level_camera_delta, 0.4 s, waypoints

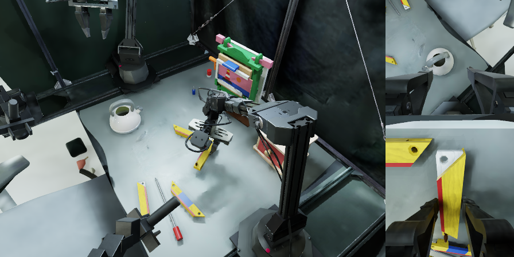R 46 755 541, -12 97 -20, 88 1 -48, 26. L -322 432 782, -9 88 -47, -98 1 20, 48. Camera 794, -1 76 65, 100 1 0

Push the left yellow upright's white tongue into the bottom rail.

R501517500498499500474 L500500500500500500499
